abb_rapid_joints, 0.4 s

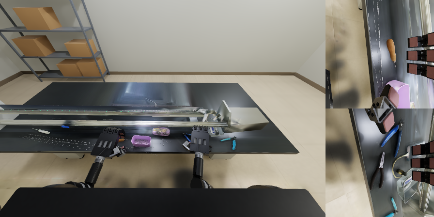R joints 93 -105 -102 -61 38 -44 -60, 521 -224 65, 76 49 -43, 50 -86 -10, 85, tips -31 89 163, 1 178 201, -4 202 176, -2 222 148. L joints 70 60 145 110 60 -52 97, 479 282 92, 47 -80 -36, -81 -56 20, 72, tips -26 -97 159, -15 -171 181, -20 -195 157, -20 -212 127. Torso joints 24. Base. Camera 110 0 801, 71 0 -70, 0 -100 0
T_ROB_R: MoveAbsJ [93.4,-105.5,-102.3,-60.9,37.5,-44.2,-60.4], vmax, fine, tool0;
T_ROB_R: g_MoveTo 85.1;
T_ROB_R: Set_thumb [-31.2,88.7,163.4];
T_ROB_R: Set_index [1.4,177.7,200.5];
T_ROB_R: Set_middle [-3.8,202.2,176.4];
T_ROB_R: Set_ring [-2.5,222.1,147.7];
T_ROB_L: MoveAbsJ [70.4,60.3,144.8,110.5,59.7,-51.6,96.8], vmax, fine, tool0;
T_ROB_L: g_MoveTo 72.2;
T_ROB_L: Set_thumb [-26.3,-96.7,159.0];
T_ROB_L: Set_index [-14.5,-171.4,180.7];
T_ROB_L: Set_middle [-19.9,-194.9,156.8];
T_ROB_L: Set_ring [-19.9,-212.2,127.2];
Set_torso [24.5];
Set_base [0.0,0.0,0.0];

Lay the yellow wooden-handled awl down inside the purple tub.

T_ROB_R: MoveAbsJ [94.1,-104.6,-104.4,-60.6,40.7,-45.0,-62.1], vmax, fine, tool0;
T_ROB_R: g_MoveTo 84.7;
T_ROB_R: Set_thumb [-31.7,88.2,164.2];
T_ROB_R: Set_index [1.8,177.8,200.6];
T_ROB_R: Set_middle [-3.0,202.6,176.6];
T_ROB_R: Set_ring [-2.8,221.9,147.5];
T_ROB_L: MoveAbsJ [67.3,54.3,149.1,98.5,80.3,-49.6,72.4], vmax, fine, tool0;
T_ROB_L: g_MoveTo 72.1;
T_ROB_L: Set_thumb [-26.4,-96.6,159.0];
T_ROB_L: Set_index [-13.9,-172.0,181.2];
T_ROB_L: Set_middle [-19.5,-195.2,157.0];
T_ROB_L: Set_ring [-19.8,-212.3,127.3];
Set_base [0.0,0.1,0.0];
